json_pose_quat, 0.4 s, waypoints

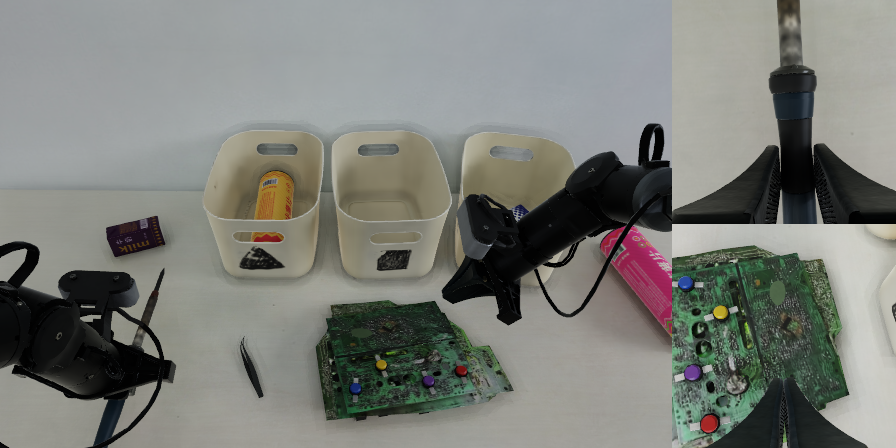R 376 -135 123, 3 61 -79, 100 -6 0, 0. L 262 279 92, 29 3 -96, -2 -100 -3, 19. Camera -45 17 624, 74 1 -67, 0 -100 0
{"right": {"position": [0.376, -0.135, 0.123], "rotation": [0.222, -0.690, -0.648, -0.234], "gripper": 0.000}, "left": {"position": [0.262, 0.279, 0.092], "rotation": [0.015, -0.989, 0.015, -0.149], "gripper": 0.019}}

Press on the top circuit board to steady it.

{"left": {"position": [0.273, 0.210, 0.129], "rotation": [0.051, -0.957, 0.264, -0.112], "gripper": 0.000}}
